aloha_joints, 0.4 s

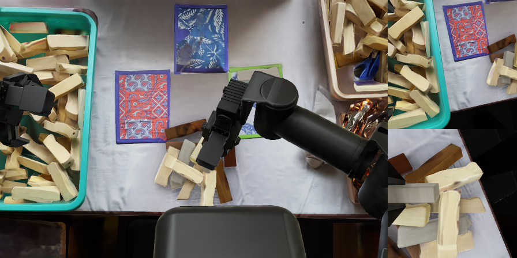R joints -42 -24 75 -81 25 -13 80, 302 -18 72, -33 15 -93, 41 91 0, 23. L joints 7 71 0 -116 -6 13 -86, 344 366 262, -5 -25 -97, -98 18 0, 107. Camera 146 33 1171, 19 0 -98, 0 -100 0
[0.121, 1.239, -0.004, -2.025, -0.106, 0.233, -1.502, 1.00, -0.726, -0.417, 1.315, -1.415, 0.439, -0.226, 1.393, 0.22]

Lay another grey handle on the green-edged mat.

[0.121, 1.239, -0.004, -2.025, -0.106, 0.233, -1.502, 1.00, -0.751, -0.487, 1.254, -1.640, 0.379, -0.102, 1.523, 0.00]
